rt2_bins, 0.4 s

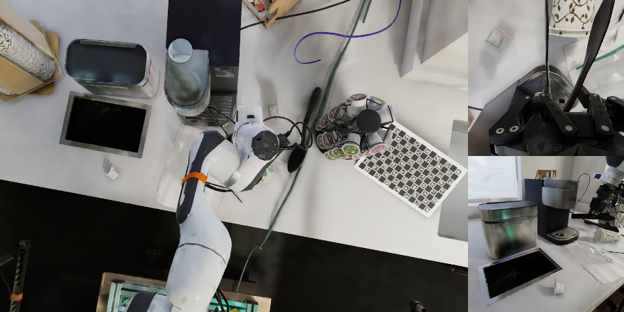R 633 -79 154, 20 24 -95, -82 57 -3, 50. Camera 442 -100 1526, 9 1 -100, 16 -99 1

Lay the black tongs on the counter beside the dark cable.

0 84 55 129 124 130 130 224
